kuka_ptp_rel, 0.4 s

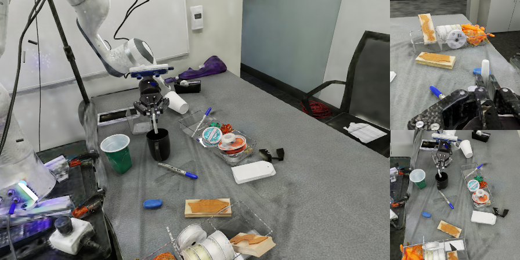R joints 25 30 1 -118 -46 88 -27, 425 -11 176, -25 -91 -33, -97 26 3, 10. Camera 246 -734 615, 34 75 -56, 89 -46 -7

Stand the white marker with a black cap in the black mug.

PTP_REL {A1 -0.03, A2 2.36, A3 0.02, A4 0.93, A5 -0.04, A6 1.00, A7 1.03}
GRIP(0.0)
